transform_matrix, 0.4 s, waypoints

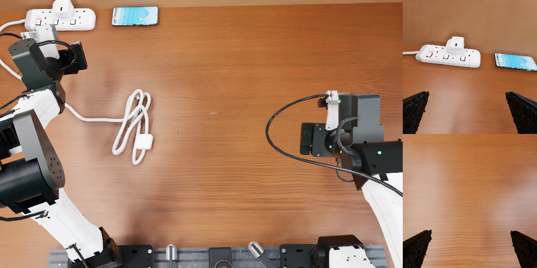R 268 -245 164, 49 -4 -87, -4 -100 2, 88. L 533 401 131, 89 8 -45, 10 -99 3, 88. Camera 20 20 873, 33 2 -94, -1 -100 -2
right matrix: 0.873 -0.038 0.486 0.268 -0.025 -0.999 -0.035 -0.245 0.487 0.019 -0.873 0.164; gripper: 0.088
left matrix: 0.446 0.103 0.889 0.533 0.070 -0.994 0.080 0.401 0.892 0.026 -0.451 0.131; gripper: 0.088

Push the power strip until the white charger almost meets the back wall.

right matrix: 0.874 -0.042 0.485 0.267 -0.028 -0.999 -0.035 -0.245 0.486 0.017 -0.874 0.164
left matrix: 0.438 0.125 0.890 0.526 0.059 -0.992 0.110 0.401 0.897 0.005 -0.442 0.143
